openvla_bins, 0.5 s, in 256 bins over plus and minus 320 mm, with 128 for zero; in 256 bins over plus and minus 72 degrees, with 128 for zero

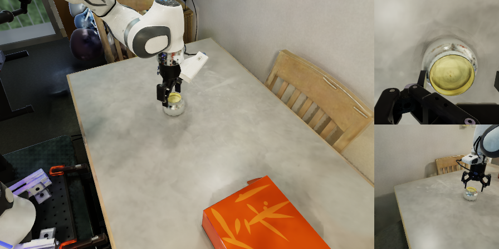R -56 -94 902, -1 68 73, -47 64 -61, 87. Camera 673, 0 -67 -75

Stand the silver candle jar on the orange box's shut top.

128 128 128 128 128 128 254
